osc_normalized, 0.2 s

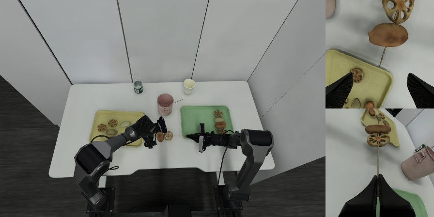R 295 -135 67, 31 86 -40, 81 -2 59, 1. L 289 85 104, 21 2 -98, -95 -22 -21, 86. Camera -96 30 1034, 50 -2 -86, -2 -100 2

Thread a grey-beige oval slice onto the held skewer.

[0.000, 0.000, 0.000, 0.000, 0.000, 0.000, 1.00, 0.040, 0.099, -0.001, -0.010, 0.034, 0.237, -0.76]
